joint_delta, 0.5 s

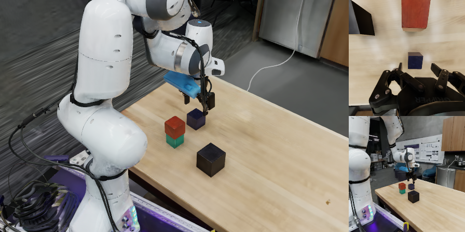R joints -14 10 11 -142 -5 154 19, 479 -15 73, 0 0 -100, 29 96 0, 89. Camera -515 -486 969, 67 37 -64, 49 -87 0

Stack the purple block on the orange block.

R518567475508475558516499
